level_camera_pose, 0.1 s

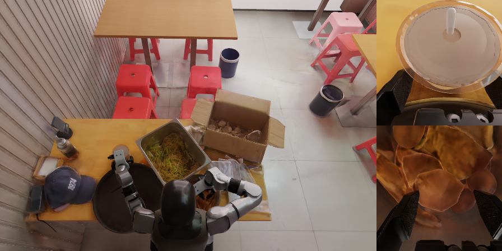R 96 1133 333, -20 97 -14, -54 1 84, 69. L -339 1156 520, -23 63 74, 96 0 29, 82. Camera 1193, 1 84 54, 100 -2 0
R524783333480597486446501584069 L415789380477563574596500529082

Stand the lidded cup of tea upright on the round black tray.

R524785333480597486446501584068 L415789381477563575596500529082
